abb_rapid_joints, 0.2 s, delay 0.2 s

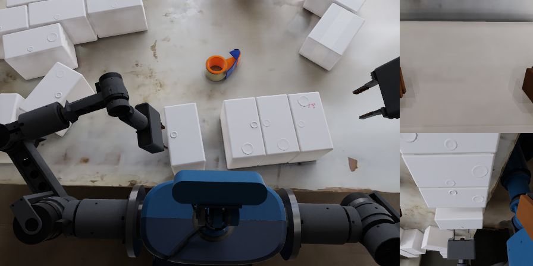R joints 41 31 -74 -46 -118 -58, 316 -406 367, -4 48 -88, -100 -8 0, 68. L joints -13 53 -106 75 -79 11, 282 156 136, 6 -28 -96, 98 18 1, 68. Camera -36 35 1100, 33 0 -94, 2 -100 1
T_ROB_R: MoveAbsJ [41.2,30.5,-73.9,-46.0,-118.0,-58.1], vmax, fine, tool0;
T_ROB_R: g_MoveTo 67.8;
T_ROB_L: MoveAbsJ [-13.5,53.0,-105.6,74.8,-78.6,10.8], vmax, fine, tool0;
T_ROB_L: g_MoveTo 68.0;

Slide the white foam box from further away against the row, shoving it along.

T_ROB_R: g_MoveTo 67.9;
T_ROB_L: MoveAbsJ [-12.7,56.4,-103.2,75.0,-76.2,10.2], vmax, fine, tool0;
